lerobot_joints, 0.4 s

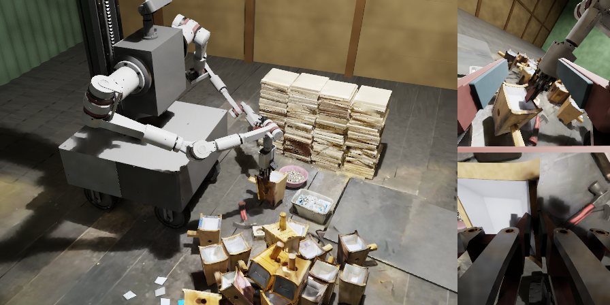R joints 153 -110 -143 -35 43 88 65, 486 87 162, 0 9 -100, -34 -94 -9, 9. L joints -66 -54 118 -108 20 -23 -65, 453 228 305, 65 -76 -3, -65 -57 50, 61. Camera 873 -1470 1412, -28 77 -56, 94 34 0
{"right_j1.pos": 153.4, "right_j2.pos": -109.7, "right_j3.pos": -143.2, "right_j4.pos": -34.9, "right_j5.pos": 42.7, "right_j6.pos": 88.4, "right_j7.pos": 65.1, "right_grip.pos": 11, "left_j1.pos": -65.7, "left_j2.pos": -54.1, "left_j3.pos": 118.1, "left_j4.pos": -108.1, "left_j5.pos": 20.2, "left_j6.pos": -23.4, "left_j7.pos": -64.7, "left_grip.pos": 78}

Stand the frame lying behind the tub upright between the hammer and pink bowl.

{"right_j1.pos": 153.2, "right_j2.pos": -110.0, "right_j3.pos": -143.6, "right_j4.pos": -33.3, "right_j5.pos": 42.7, "right_j6.pos": 86.8, "right_j7.pos": 64.5, "right_grip.pos": 0, "left_j1.pos": -65.5, "left_j2.pos": -54.2, "left_j3.pos": 118.3, "left_j4.pos": -108.3, "left_j5.pos": 20.4, "left_j6.pos": -23.1, "left_j7.pos": -64.7, "left_grip.pos": 80}
